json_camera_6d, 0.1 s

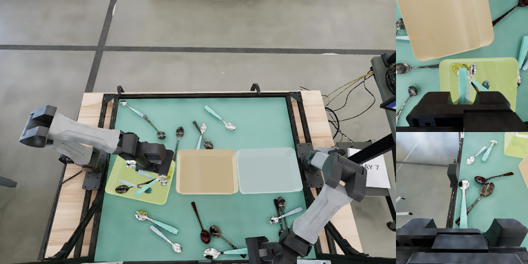R 201 454 893, -66 37 65, -8 -90 43, 46. L -207 145 973, 25 45 86, -23 89 -40, 11. Camera 1019, -1 -42 -91
{"right": {"position": [0.201, 0.454, 0.893], "rotation": [-0.745, -0.228, -0.627, -0.084, -0.901, 0.427], "gripper": 0.046}, "left": {"position": [-0.207, 0.145, 0.973], "rotation": [0.941, 0.100, -0.324, -0.232, 0.887, -0.400], "gripper": 0.011}}

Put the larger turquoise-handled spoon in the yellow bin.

{"right": {"position": [0.201, 0.454, 0.894], "rotation": [-0.746, -0.227, -0.627, -0.084, -0.901, 0.426], "gripper": 0.045}, "left": {"position": [-0.220, 0.157, 0.994], "rotation": [0.960, 0.102, -0.261, -0.207, 0.886, -0.414], "gripper": 0.000}}
